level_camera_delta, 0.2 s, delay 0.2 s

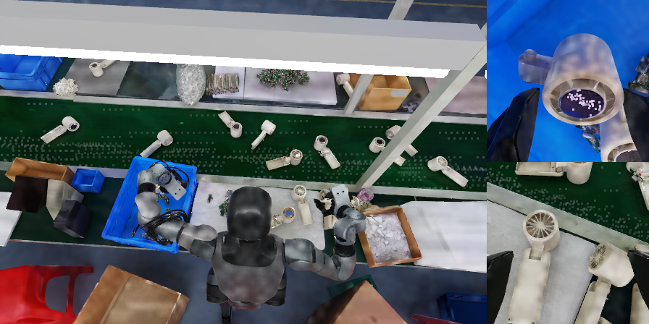R 322 949 400, -27 61 75, 94 0 34, 82. L -266 1035 481, 9 98 16, -71 18 -68, 57. Camera 1108, 1 87 50, 100 -2 0

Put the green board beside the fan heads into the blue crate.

R500500500 L499498502502499499517
